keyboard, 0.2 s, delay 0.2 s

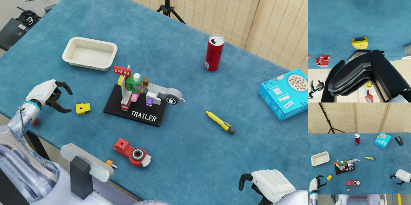R 247 1005 351, -69 71 -14, -21 -2 98, 52, tips -26 88 121, -43 128 141, -31 76 72, -48 78 65, -63 79 55. L -285 1069 709, 82 57 8, -5 -7 100, 57, tips 13 86 125, 31 131 142, 28 79 84, 44 75 72, 59 76 62. Camera 1135, 0 83 55, 100 0 0

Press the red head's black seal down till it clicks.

R> z7 L> d5 f11 w1 q1 x4
